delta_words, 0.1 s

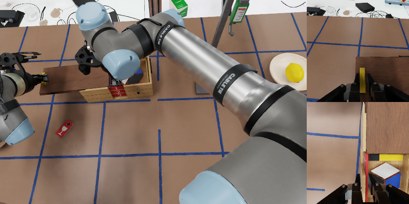R -161 646 384, 0 100 0, -10 0 100, 19. L -481 662 422, -6 77 64, 99 0 10, 17. Camera 798, -4 91 42, 100 5 0

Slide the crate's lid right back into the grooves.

R right 23 up 8 near 6 tipaway 0 close 1 L right 19 away 2 tipaway 0 open 1
